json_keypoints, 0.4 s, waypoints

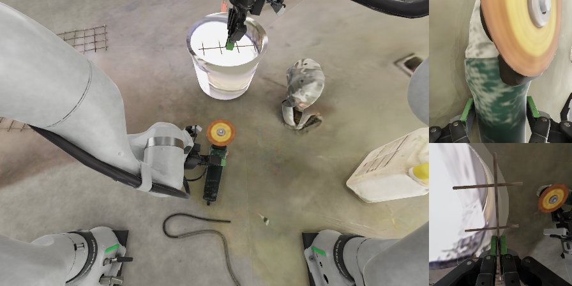R 613 -40 293, -18 21 -96, -98 -15 15, 3. L 297 -3 35, 11 -73 -68, -20 -68 70, 67. Camera 77 4 721, 40 0 -91, 1 -100 0
{"right": {"points": [634.8, -65.3, 408.4, 624.2, -38.6, 291.4, 602.0, -42.0, 294.8]}, "left": {"points": [283.5, 84.7, 115.9, 287.9, -32.4, 65.4, 305.3, 26.7, 4.4]}}

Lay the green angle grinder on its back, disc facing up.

{"right": {"points": [652.0, -62.9, 416.5, 653.2, -53.5, 296.5, 634.0, -60.3, 297.5]}, "left": {"points": [276.7, 89.2, 113.0, 282.8, -13.2, 46.6, 292.0, 18.5, 14.5]}}
